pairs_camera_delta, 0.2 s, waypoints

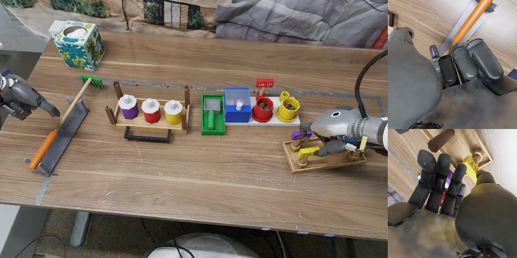R 313 46 766, -39 60 70, -29 -80 53, 30, tips -72 143 235, -73 185 233, -92 134 186, -105 129 162, -108 128 139. L -375 -39 775, 54 73 41, -60 -1 80, 35, tips -73 138 219, -72 185 220, -36 153 135, -15 153 131, 1 157 123. Camera 786, 0 -54 -84

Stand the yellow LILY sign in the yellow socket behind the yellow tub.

R: position x=+0 y=+0 z=+0 rotation rx=+0.1 ry=+0.1 rz=+0.1 grip=-1 little little_x=+0 little_y=+0 little_z=+0 | L: position x=-74 y=+39 z=+32 rotation rx=-6.3 ry=-3.5 rz=-9.9 grip=+6 thumb thumb_x=-1 thumb_y=-2 thumb_z=+0 index index_x=-1 index_y=+2 index_z=+0 middle middle_x=+0 middle_y=+0 middle_z=+0 little little_x=+0 little_y=+0 little_z=+0
